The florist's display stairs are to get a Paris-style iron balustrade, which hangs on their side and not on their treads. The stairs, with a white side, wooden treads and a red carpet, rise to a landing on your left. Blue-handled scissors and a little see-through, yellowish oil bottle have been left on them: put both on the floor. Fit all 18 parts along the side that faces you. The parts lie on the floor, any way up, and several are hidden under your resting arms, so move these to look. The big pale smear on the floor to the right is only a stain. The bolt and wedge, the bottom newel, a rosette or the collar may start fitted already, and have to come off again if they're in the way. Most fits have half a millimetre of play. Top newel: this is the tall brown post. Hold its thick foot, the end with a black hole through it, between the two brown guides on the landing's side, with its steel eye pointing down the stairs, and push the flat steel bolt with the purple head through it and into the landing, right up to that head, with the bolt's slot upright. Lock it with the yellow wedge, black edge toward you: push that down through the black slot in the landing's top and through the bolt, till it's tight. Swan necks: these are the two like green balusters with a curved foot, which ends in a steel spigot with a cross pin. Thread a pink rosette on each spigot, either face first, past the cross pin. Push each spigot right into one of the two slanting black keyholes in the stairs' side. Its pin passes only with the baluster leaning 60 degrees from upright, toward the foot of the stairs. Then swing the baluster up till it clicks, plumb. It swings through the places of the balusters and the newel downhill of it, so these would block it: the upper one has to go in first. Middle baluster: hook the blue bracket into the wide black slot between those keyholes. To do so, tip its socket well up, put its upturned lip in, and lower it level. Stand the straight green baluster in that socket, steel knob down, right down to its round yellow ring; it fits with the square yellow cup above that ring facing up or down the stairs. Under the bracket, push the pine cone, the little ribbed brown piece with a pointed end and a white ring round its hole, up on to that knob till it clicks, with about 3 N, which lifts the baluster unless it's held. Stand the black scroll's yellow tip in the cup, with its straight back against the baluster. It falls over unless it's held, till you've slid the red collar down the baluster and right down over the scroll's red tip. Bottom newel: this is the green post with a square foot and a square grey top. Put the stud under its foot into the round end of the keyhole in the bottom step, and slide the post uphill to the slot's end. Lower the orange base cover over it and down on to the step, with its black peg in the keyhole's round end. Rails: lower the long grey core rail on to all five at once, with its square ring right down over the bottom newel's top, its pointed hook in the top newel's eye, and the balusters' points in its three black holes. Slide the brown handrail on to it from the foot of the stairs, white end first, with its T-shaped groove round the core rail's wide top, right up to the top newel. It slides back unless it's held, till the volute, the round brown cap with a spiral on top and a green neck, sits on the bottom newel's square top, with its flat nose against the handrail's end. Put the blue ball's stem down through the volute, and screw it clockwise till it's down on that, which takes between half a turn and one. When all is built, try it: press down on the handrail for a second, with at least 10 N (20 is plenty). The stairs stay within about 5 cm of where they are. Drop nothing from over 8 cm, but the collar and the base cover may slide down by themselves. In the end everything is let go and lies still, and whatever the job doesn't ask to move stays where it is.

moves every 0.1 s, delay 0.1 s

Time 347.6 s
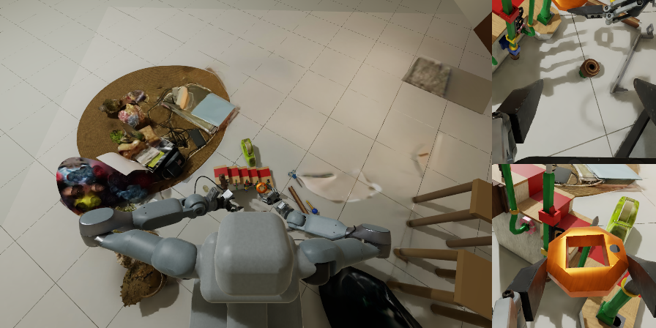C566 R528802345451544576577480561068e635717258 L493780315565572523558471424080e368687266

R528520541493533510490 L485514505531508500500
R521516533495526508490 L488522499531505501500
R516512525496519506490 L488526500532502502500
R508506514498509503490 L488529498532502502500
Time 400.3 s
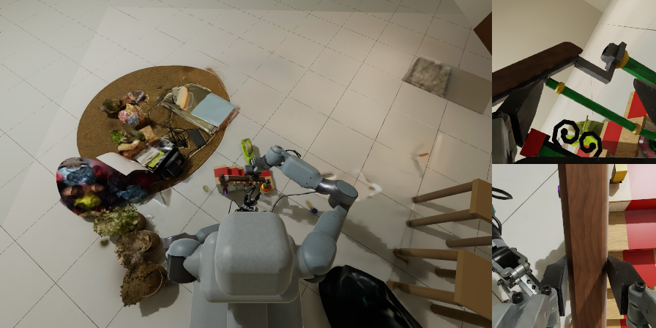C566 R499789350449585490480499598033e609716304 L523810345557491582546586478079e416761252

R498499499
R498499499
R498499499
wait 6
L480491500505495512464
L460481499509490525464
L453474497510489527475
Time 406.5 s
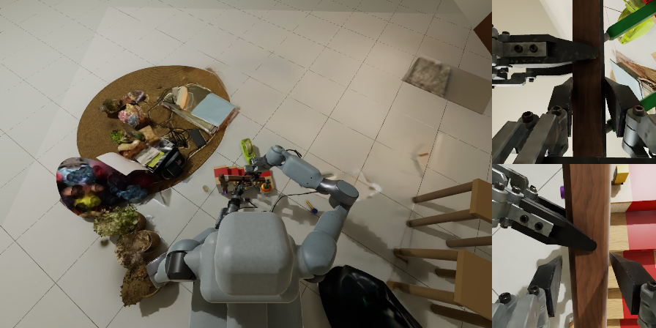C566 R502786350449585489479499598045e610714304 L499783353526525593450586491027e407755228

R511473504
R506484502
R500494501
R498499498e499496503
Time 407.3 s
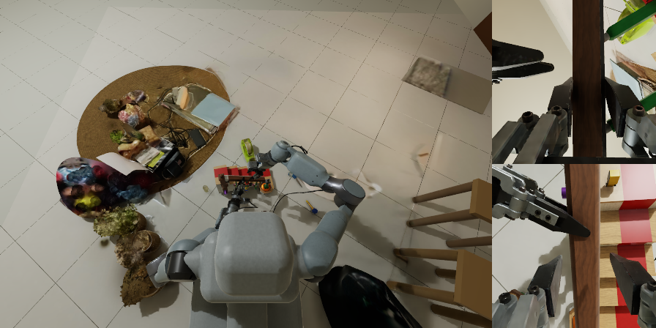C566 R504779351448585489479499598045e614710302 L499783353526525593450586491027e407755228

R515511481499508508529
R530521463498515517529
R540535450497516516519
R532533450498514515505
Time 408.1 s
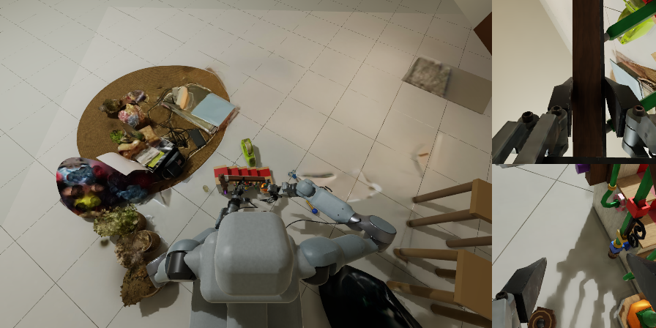C566 R524801328427567510511497599073e636712263 L499783353526525593450586491027e407755228

R524556467498509499500
R526557467498509498500e500509478
R526558468498509498500e498512479
R525557468498509499500
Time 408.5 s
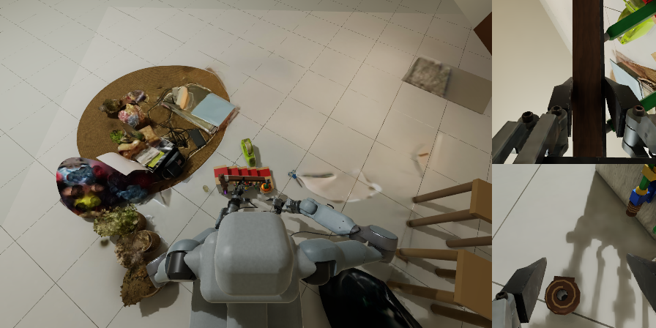C566 R535826314429568520526498597073e637714253 L499783353526525593450586491027e407755228

R521549473499508499500
R520543474498507499500
R510524486499504500500
R504510494
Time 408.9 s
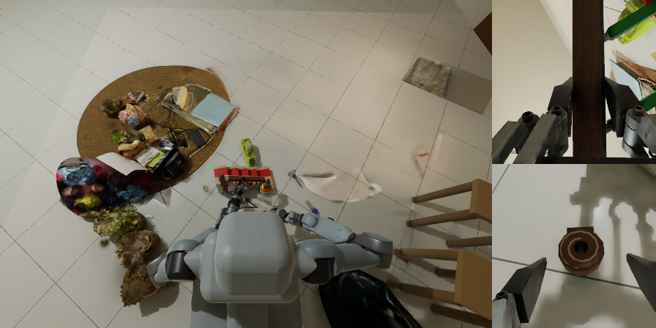C566 R542842305432569526534499594073e636718249 L499783353526525593450586491027e407755228

hold
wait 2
R491510504
R483519507
R480521507
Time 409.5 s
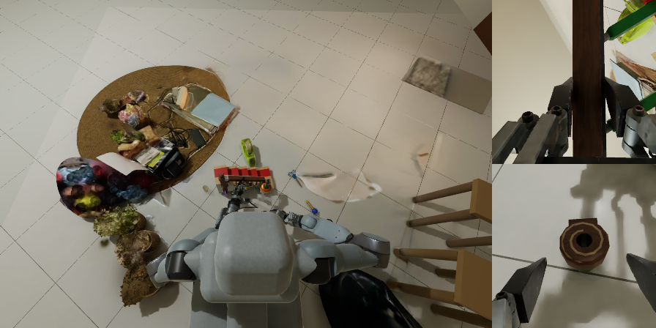C566 R537845307432568526534499594073e634722249 L499783353526525593450586491027e407755228

R484520507
R490515505
R494510503
R499506501
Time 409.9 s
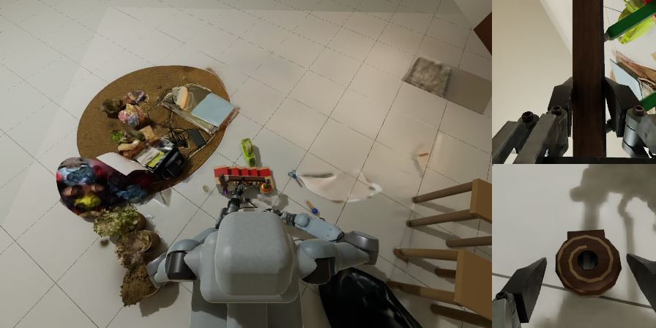C566 R532851309432568526535499594073e630729251 L499783353526525593450586491027e407755228

R500503500
hold
hold
R500500500500500499460
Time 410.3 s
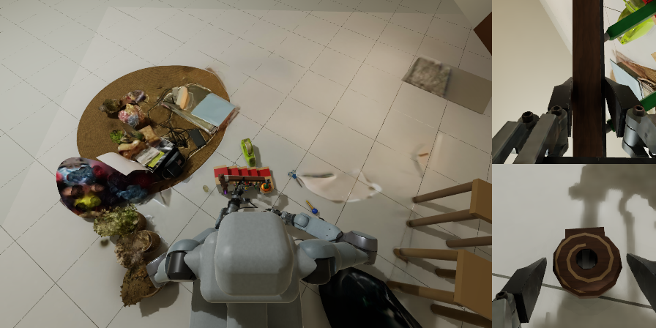C566 R532852309432568526535499594073e629730252 L499783353526525593450586491027e407755228

R500500500500500499460
R498499500500499500460
R500500500500500500460
R500500500500500500460
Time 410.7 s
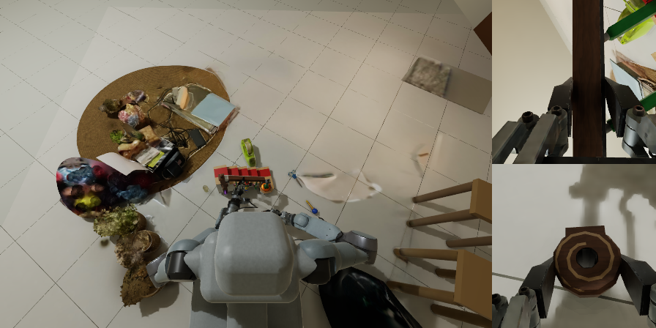C566 R532852309432569526534498594054e629729252 L499783353526525593450586491027e407755228

R500500500500500500460
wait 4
R502479503501498501490
R504458507503495502490
R512446528511485507490
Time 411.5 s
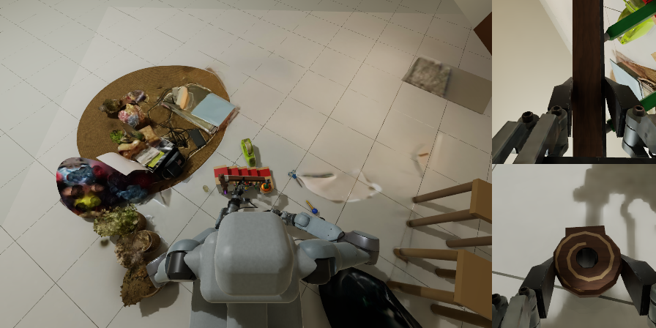C566 R534844309431568524531498595054e631726253 L499783353526525593450586491027e407755228

R516445542517476512490
R527452554515478507490
R528456555511481502490
R518452556504486496490
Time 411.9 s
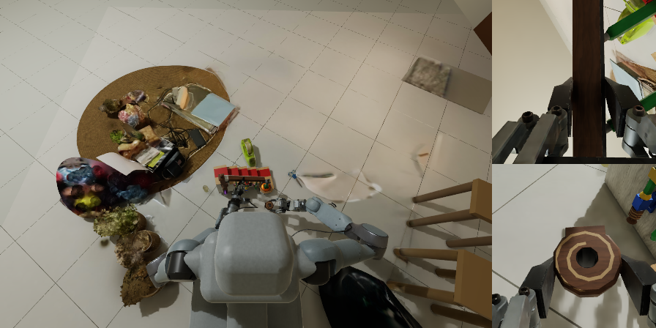C566 R540823324417555509498482598054e633720260 L499783353526525593450586491027e407755228

R512451557498490490490e494495529
R505446557496491488490e489498535
R503446558495493487490
R499455555494494489490
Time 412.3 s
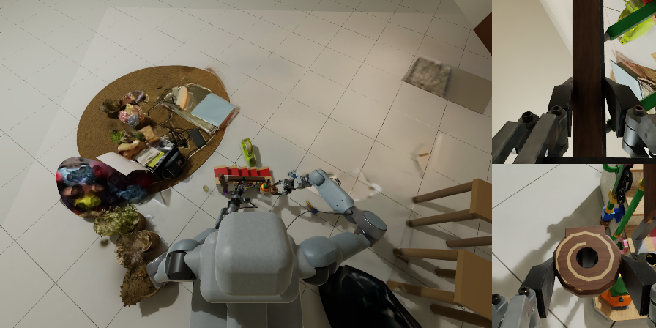C566 R545804344428569492482492598054e629718274 L499783353526525593450586491027e407755228

R493463552494495492490
R485491532496499499490
R478514516499503505490
R489518501498503503490
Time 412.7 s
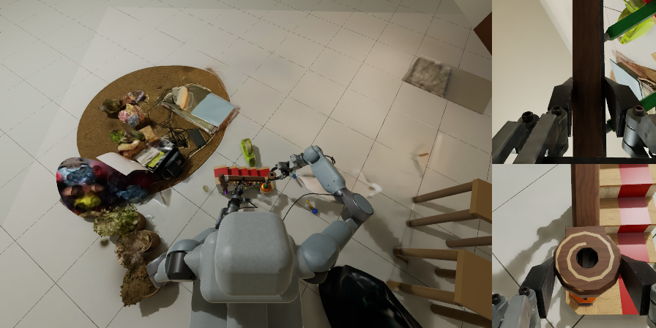C566 R538798358430570486479498598054e621719288 L499783353526525593450586491027e407755228

R497507499e499499502
R501499503e502495502
R502500502
R502500502
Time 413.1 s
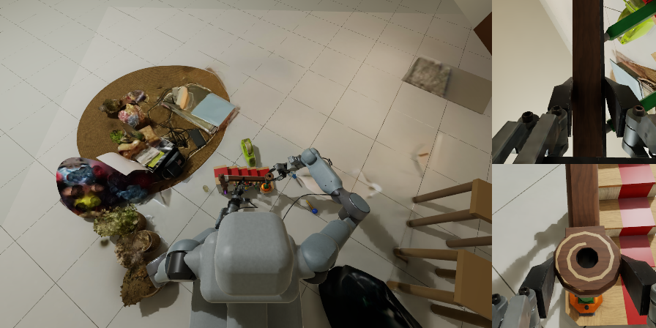C566 R537800358429569486479499598054e620720289 L499783353526525593450586491027e407755228

R502499502
R502499501
hold
hold
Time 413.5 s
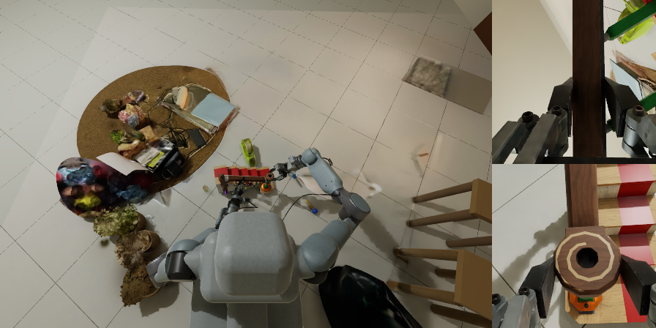C566 R538800358429569486480499598054e620720289 L499783353526525593450586491027e407755228

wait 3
R499504500501500501490
R499507500
R500510499
R500510499501500500490
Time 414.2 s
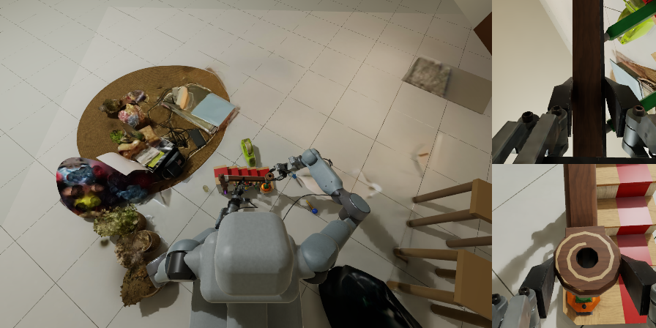C566 R537801358428569487480497598054e620720289 L499783353526525593450586491027e407755228

R500508499
R500504498e500496503
Re500495503
R502501500
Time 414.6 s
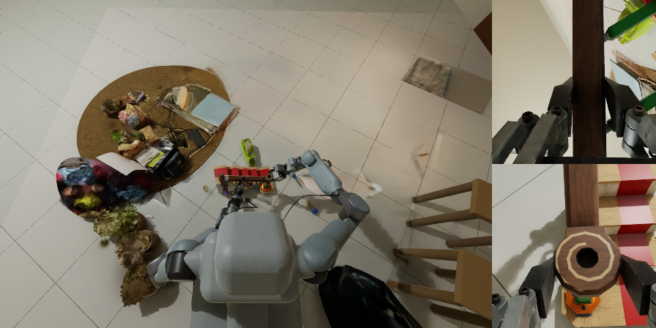C566 R537803358428569488480496598054e620720289 L499783353526525593450586491027e407755228

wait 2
R501502500
R502503500499500499490
R502503499
R500502499
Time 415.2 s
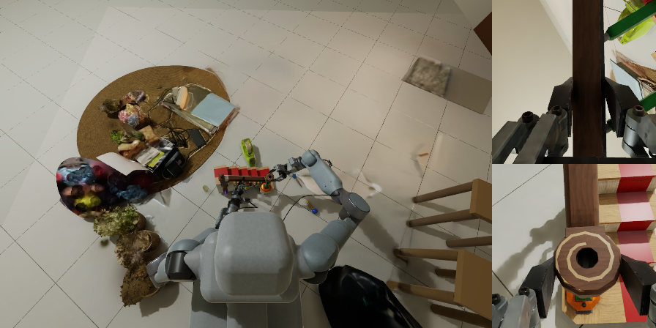C566 R538803358429569488480497598054e620720289 L499783353526525593450586491027e407755228

R498503499
R498504499e499495504
R498505499e500495505
R500505500
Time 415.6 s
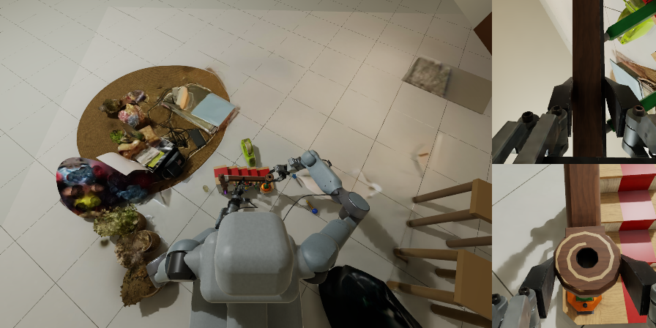C566 R538804358429569487480497598054e620719290 L499783353526525593450586491027e407755228

R500504500
R500505500
R501505499
R501505499
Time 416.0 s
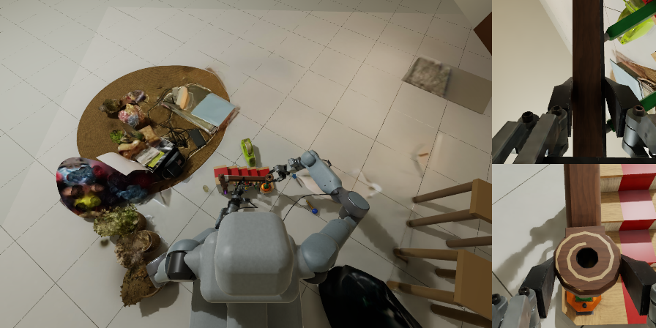C566 R537805358429569487480497598054e619719291 L499783353526525593450586491027e407755228

R501504499
R501504500
R501504500
R501504499
R501502499
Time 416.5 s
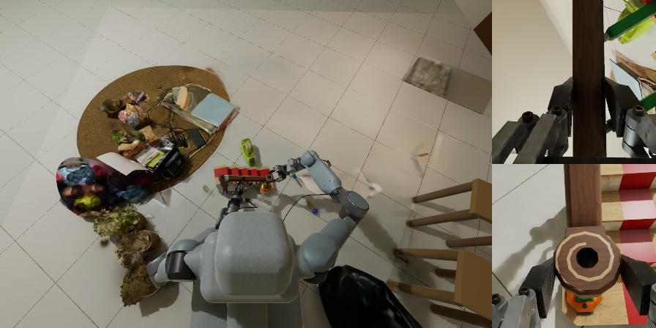C566 R537806358429569487480497598054e619719291 L499783353526525593450586491027e407755228

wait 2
R501503500
R501505499
R501506499
R501506499
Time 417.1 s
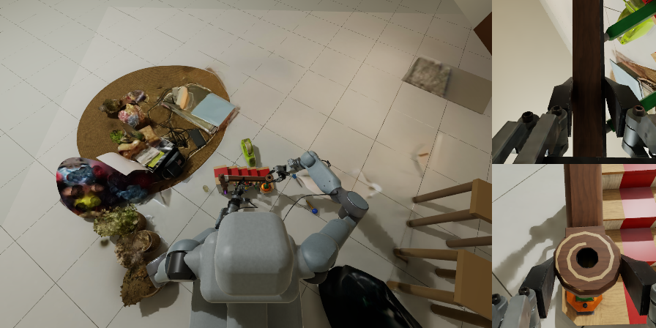C566 R537807358429569487480497598054e619719291 L499783353526525593450586491027e407755228

R501505499
R501503499
R501503499
R501503499
R501503499
R501503499
R501503499
R501503499
R501503499
R501503499
R501503499
R501503499
R501503499
R501503499499500499514 L500500500500500500514
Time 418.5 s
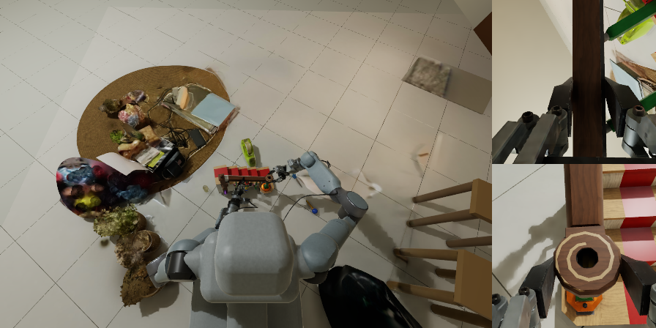C566 R537807358429569487480497598054e619720291 L499783353526525593450586491027e407755228

R501503499499500499513 L500500500500500500513
R501503499499500499511 L500500500500500500511
R497498500 L503497500
R497497500 L503497500
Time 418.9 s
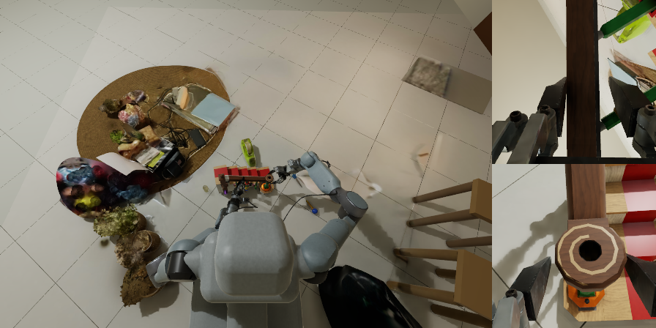C566 R538809357430570487480498598066e619720291 L498784353525526593450586490038e407755228

R498498500 L503497500
R499498501 L502498500
R506491502 L499496491
R512483504 L497494481
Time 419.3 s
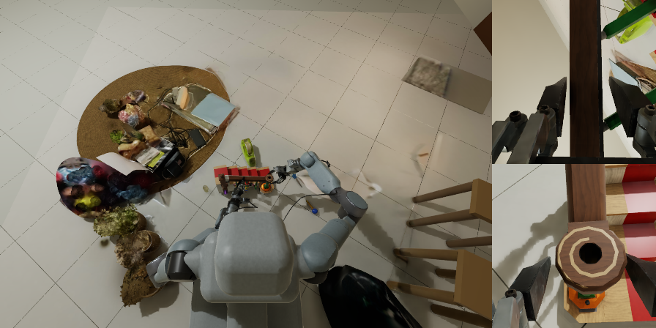C566 R538808357430570486479499598066e619719291 L498782352525525593450586491038e407754225

R518480506502500501500 L495495476e501492469
R518480506 L496495475e505492463
R511489503 L495498485
R504495503 L498499496
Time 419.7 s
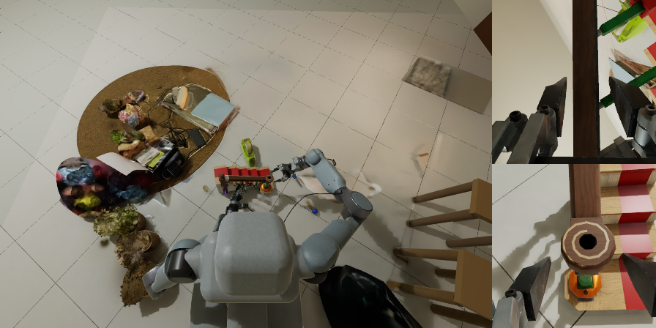C566 R545801359429569487479497598066e621717290 L496781343526525593450586490038e406752217

hold
hold
hold
R520509497508508490490 L519510501495502486500
R540518493517515481490 L538520502490503472500
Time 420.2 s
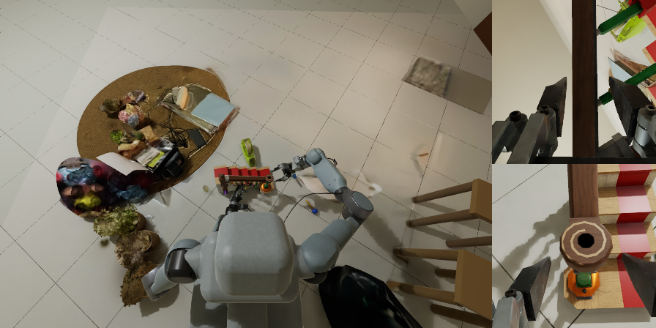C566 R548802361433574495485493599063e625714285 L500782343529526592458590488038e409753216

R547521481519515478493 L543525503488503468500e532516494
R537520477518513478500 L542527504488504468500e534515495
R537520477519511478500 L540529503488503469500
R541521477520510479500 L540530504487503469500
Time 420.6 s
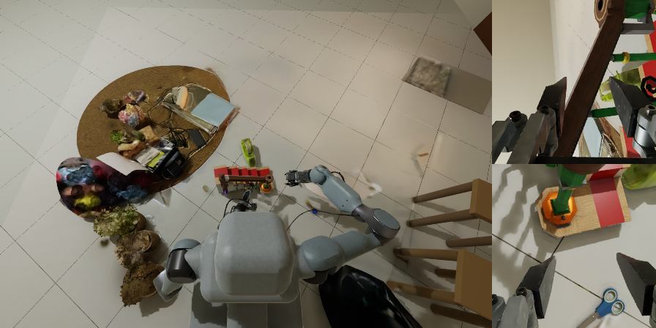C566 R570812358466588533501465594057e638704266 L518791344547523585504596472038e420758215

R543525471519501480500 L535526504489503473500
R545529467518492480500 L528523504491502478500
R544529466516483484500 L514516502495501489500
R541529464512475486500e506487477 L503508501e494502511
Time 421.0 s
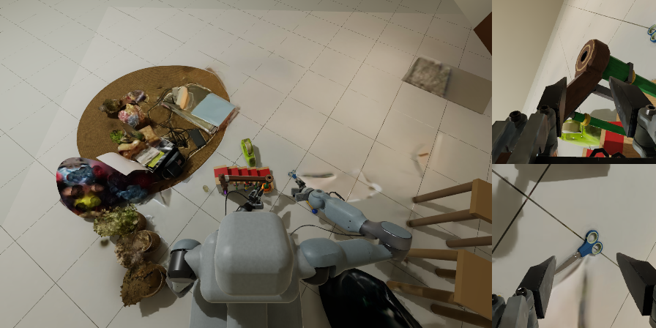C566 R588822349484581557480441578057e642699254 L530799345557517580533585459038e429762218

R543527467509472487500 L499502501e489500511
R541525469507471488500
R541523472508471488500
R542524470507471488500
